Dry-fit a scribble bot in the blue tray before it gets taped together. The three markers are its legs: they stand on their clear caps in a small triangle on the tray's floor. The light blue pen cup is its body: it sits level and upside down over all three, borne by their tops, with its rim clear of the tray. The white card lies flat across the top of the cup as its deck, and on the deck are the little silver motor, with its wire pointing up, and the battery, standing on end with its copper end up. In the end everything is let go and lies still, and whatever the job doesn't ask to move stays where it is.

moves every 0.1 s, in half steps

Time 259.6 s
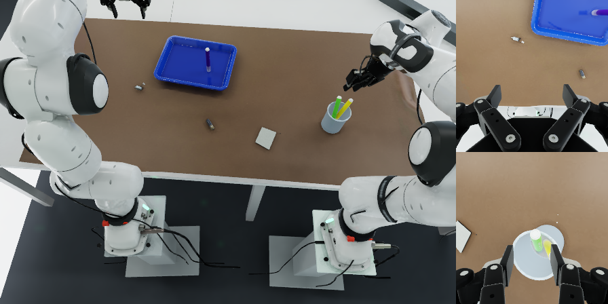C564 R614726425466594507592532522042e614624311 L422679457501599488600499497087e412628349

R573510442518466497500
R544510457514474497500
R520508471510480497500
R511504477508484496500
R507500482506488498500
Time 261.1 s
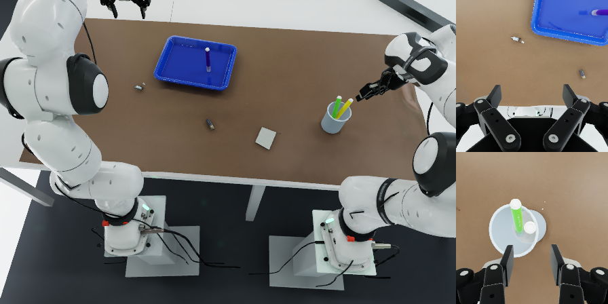C564 R622728418466593510588528539042e614625304 L422679457501599488600499497087e412628349

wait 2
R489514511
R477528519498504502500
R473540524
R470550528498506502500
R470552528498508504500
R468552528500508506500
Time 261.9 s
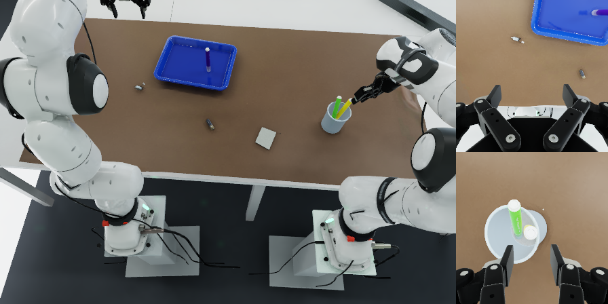C564 R620734419468594509588527539042e614625307 L422679457501599488600499497087e412628349

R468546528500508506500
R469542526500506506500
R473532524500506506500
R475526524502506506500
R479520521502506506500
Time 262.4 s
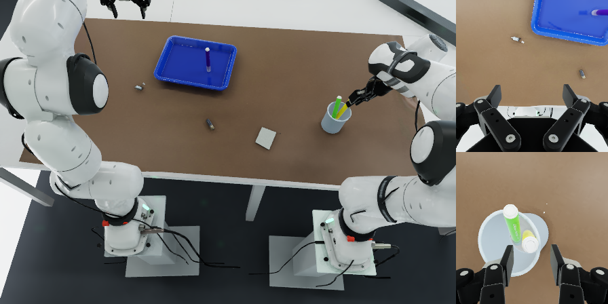C564 R618739420468594509588527538042e614624311 L422679457501599488600499497087e412628349

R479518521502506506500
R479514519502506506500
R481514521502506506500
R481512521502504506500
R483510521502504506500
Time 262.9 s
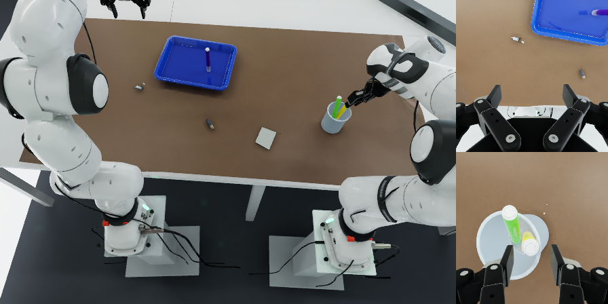C564 R617741420468594509589527538042e614624312 L422679457501599488600499497087e412628349

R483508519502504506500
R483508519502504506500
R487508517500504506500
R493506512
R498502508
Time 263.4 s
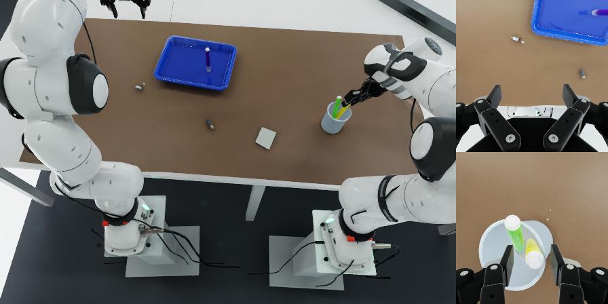C564 R615742422466593510589529536042e615624313 L422679457501599488600499497087e412628349

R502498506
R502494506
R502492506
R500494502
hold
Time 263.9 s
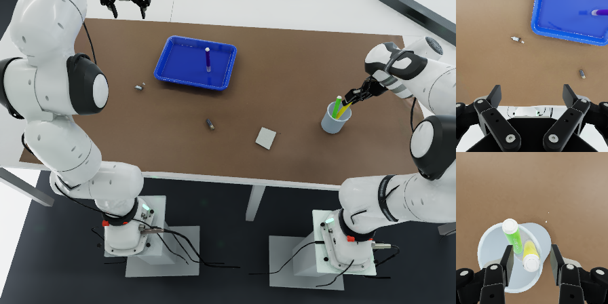C564 R615742423466593511589529536042e615624314 L422679457501599488600499497087e412628349

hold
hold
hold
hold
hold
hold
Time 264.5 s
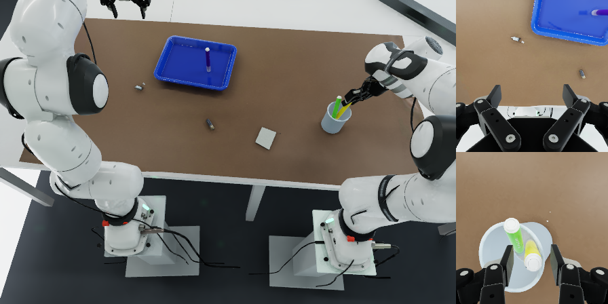C564 R615742422465593510589529536042e615624314 L422679457501599488600499497087e412628349

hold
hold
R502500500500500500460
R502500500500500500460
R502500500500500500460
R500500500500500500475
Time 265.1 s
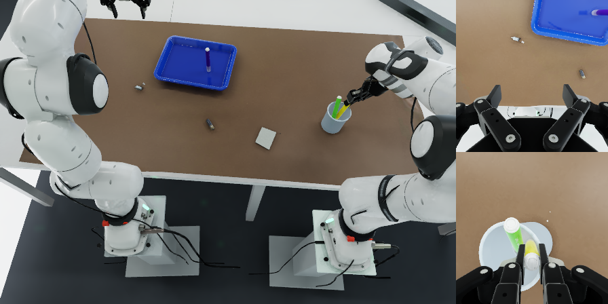C564 R615742422465593510589529536017e615624314 L422679457501599488600499497087e412628349

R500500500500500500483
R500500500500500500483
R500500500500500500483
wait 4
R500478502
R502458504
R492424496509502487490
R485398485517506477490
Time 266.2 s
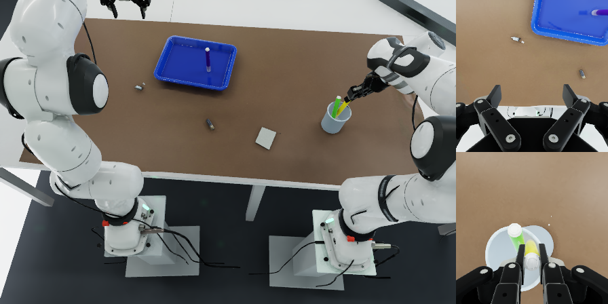C564 R614737425465593511588529537017e614625311 L422679457501599488600499497087e412628349

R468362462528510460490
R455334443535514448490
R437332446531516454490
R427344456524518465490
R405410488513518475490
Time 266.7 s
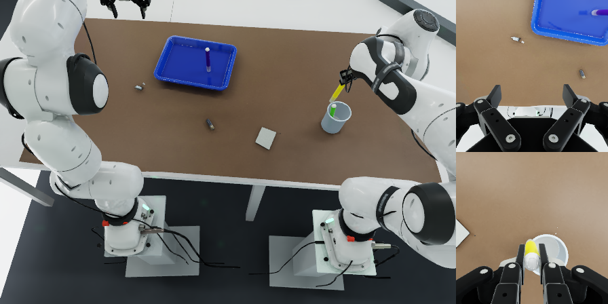C564 R598708421483595528593506536017e607630287 L422679457501599488600499497087e412628349

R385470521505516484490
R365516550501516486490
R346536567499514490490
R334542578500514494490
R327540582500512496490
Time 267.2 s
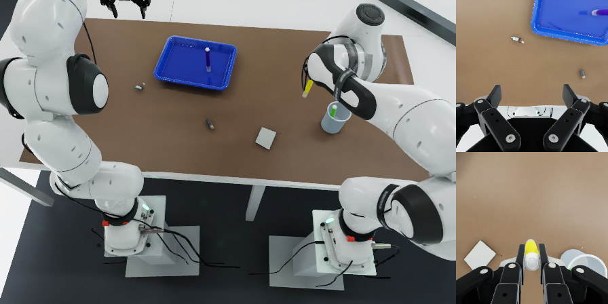C564 R570709427490595529596501530017e602629293 L422679457501599488600499497087e412628349

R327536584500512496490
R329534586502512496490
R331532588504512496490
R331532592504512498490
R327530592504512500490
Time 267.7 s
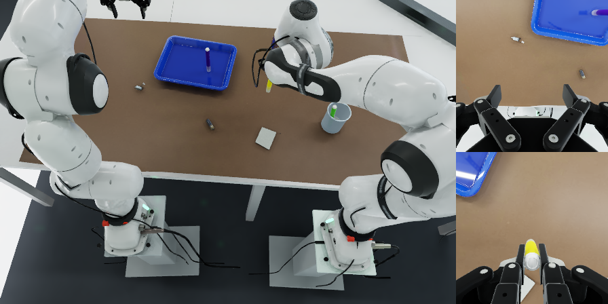C564 R537716438494596529597499525017e599626319 L422679457501599488600499497087e412628349

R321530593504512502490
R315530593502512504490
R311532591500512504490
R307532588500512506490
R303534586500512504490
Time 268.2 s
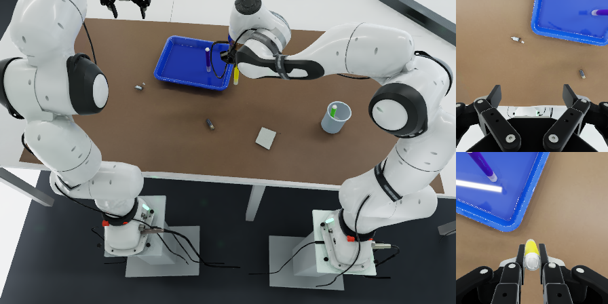C564 R506721451495595530598499519017e598635354 L422679457501599488600499497087e412628349

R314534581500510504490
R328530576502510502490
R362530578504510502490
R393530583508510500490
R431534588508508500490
